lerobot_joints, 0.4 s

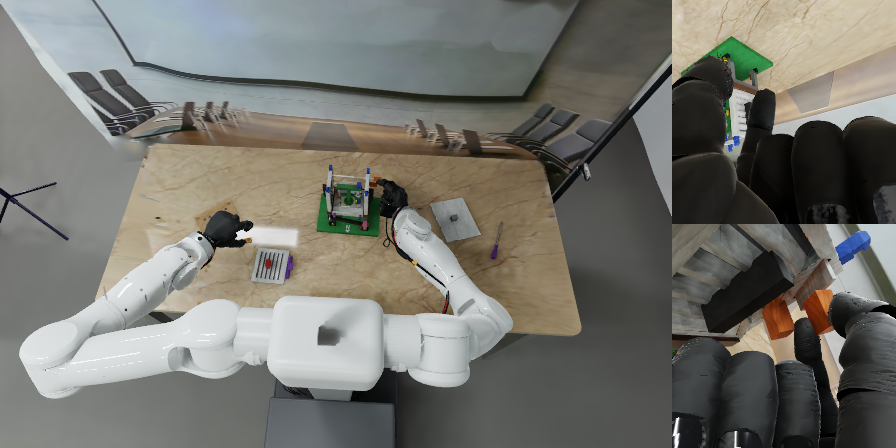R joints -65 -53 45 -89 78 7 -30, 589 -131 197, 78 46 43, -49 2 87, 20, tips 10 -131 186, 12 -161 187, -3 -130 114, 11 -124 105, 25 -126 96. L joints 28 17 4 -129 26 -4 17, 350 269 240, 8 -45 -89, 97 -17 17, 26, tips -15 140 200, -14 163 188, -25 138 99, -4 131 97, 12 130 94. Camera -166 -34 1308, 47 3 -88, 5 -100 -1
{"right_j1.pos": -65.2, "right_j2.pos": -52.7, "right_j3.pos": 45.2, "right_j4.pos": -89.2, "right_j5.pos": 77.7, "right_j6.pos": 6.9, "right_j7.pos": -29.9, "right_grip.pos": 20, "right_thumb_x.pos": 10.4, "right_thumb_y.pos": -130.9, "right_thumb_z.pos": 185.8, "right_index_x.pos": 11.7, "right_index_y.pos": -160.5, "right_index_z.pos": 186.6, "right_middle_x.pos": -3.4, "right_middle_y.pos": -130.3, "right_middle_z.pos": 114.1, "right_ring_x.pos": 11.1, "right_ring_y.pos": -123.9, "right_ring_z.pos": 105.2, "right_little_x.pos": 25.0, "right_little_y.pos": -126.5, "right_little_z.pos": 96.5, "left_j1.pos": 28.0, "left_j2.pos": 16.7, "left_j3.pos": 3.9, "left_j4.pos": -129.0, "left_j5.pos": 26.2, "left_j6.pos": -3.6, "left_j7.pos": 17.1, "left_grip.pos": 25, "left_thumb_x.pos": -15.5, "left_thumb_y.pos": 139.5, "left_thumb_z.pos": 200.3, "left_index_x.pos": -13.9, "left_index_y.pos": 163.0, "left_index_z.pos": 187.9, "left_middle_x.pos": -24.7, "left_middle_y.pos": 138.2, "left_middle_z.pos": 98.8, "left_ring_x.pos": -3.8, "left_ring_y.pos": 130.5, "left_ring_z.pos": 97.4, "left_little_x.pos": 11.7, "left_little_y.pos": 129.6, "left_little_z.pos": 93.7}

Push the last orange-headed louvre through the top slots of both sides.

{"right_j1.pos": -66.0, "right_j2.pos": -49.0, "right_j3.pos": 45.8, "right_j4.pos": -89.0, "right_j5.pos": 77.7, "right_j6.pos": 7.3, "right_j7.pos": -25.6, "right_grip.pos": 23, "right_thumb_x.pos": 10.7, "right_thumb_y.pos": -131.0, "right_thumb_z.pos": 185.7, "right_index_x.pos": 11.6, "right_index_y.pos": -160.8, "right_index_z.pos": 186.8, "right_middle_x.pos": -3.4, "right_middle_y.pos": -130.3, "right_middle_z.pos": 114.1, "right_ring_x.pos": 11.1, "right_ring_y.pos": -123.9, "right_ring_z.pos": 105.2, "right_little_x.pos": 24.9, "right_little_y.pos": -126.5, "right_little_z.pos": 96.4, "left_j1.pos": 28.0, "left_j2.pos": 16.7, "left_j3.pos": 3.9, "left_j4.pos": -129.0, "left_j5.pos": 26.2, "left_j6.pos": -3.6, "left_j7.pos": 17.1, "left_grip.pos": 26, "left_thumb_x.pos": -15.1, "left_thumb_y.pos": 139.6, "left_thumb_z.pos": 200.2, "left_index_x.pos": -13.8, "left_index_y.pos": 162.7, "left_index_z.pos": 187.8, "left_middle_x.pos": -24.7, "left_middle_y.pos": 138.2, "left_middle_z.pos": 98.8, "left_ring_x.pos": -3.8, "left_ring_y.pos": 130.5, "left_ring_z.pos": 97.4, "left_little_x.pos": 11.7, "left_little_y.pos": 129.6, "left_little_z.pos": 93.7}
